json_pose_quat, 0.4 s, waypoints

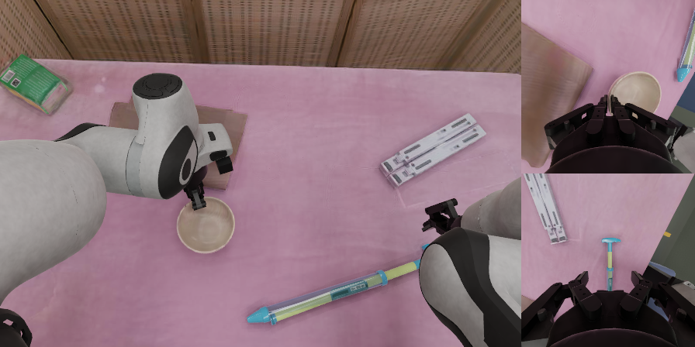R 378 -307 196, 0 0 -100, -92 -39 0, 85. L 478 141 74, -20 -7 -98, -89 -40 21, 7. Camera 233 6 863, 37 1 -93, 7 -100 2
{"right": {"position": [0.378, -0.307, 0.196], "rotation": [0.001, -0.834, 0.552, 0.000], "gripper": 0.085}, "left": {"position": [0.478, 0.141, 0.074], "rotation": [0.086, 0.834, -0.541, -0.064], "gripper": 0.007}}

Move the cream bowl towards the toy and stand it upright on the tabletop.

{"left": {"position": [0.481, 0.139, 0.056], "rotation": [0.087, 0.834, -0.541, -0.062], "gripper": 0.003}}
